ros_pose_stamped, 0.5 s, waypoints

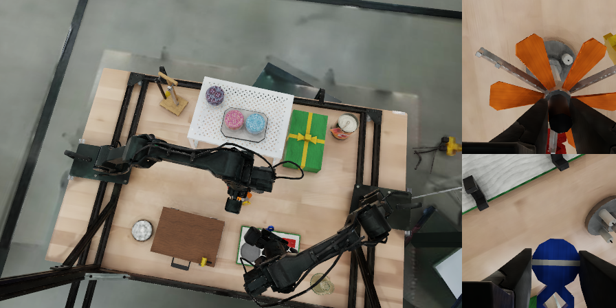R -151 -116 107, 52 20 -83, 27 88 38, 25. L -25 -10 158, -1 -14 -99, -99 10 0, 11. Camera -198 -5 1147, 27 4 -96, 16 -99 0
right_pose: {position: {x: -0.1509, y: -0.1156, z: 0.1072}, orientation: {x: 0.184, y: 0.939, z: 0.157, w: 0.244}}
right_gripper: {position: 0.0251}
left_pose: {position: {x: -0.0247, y: -0.0104, z: 0.1577}, orientation: {x: 0.667, y: -0.741, z: 0.050, w: 0.052}}
left_gripper: {position: 0.0112}

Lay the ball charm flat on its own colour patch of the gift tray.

right_pose: {position: {x: -0.1734, y: -0.1382, z: 0.0940}, orientation: {x: 0.346, y: 0.915, z: 0.163, w: 0.130}}
right_gripper: {position: 0.0142}
left_pose: {position: {x: -0.0246, y: -0.0111, z: 0.1579}, orientation: {x: 0.735, y: -0.674, z: 0.042, w: 0.059}}
left_gripper: {position: 0.0000}
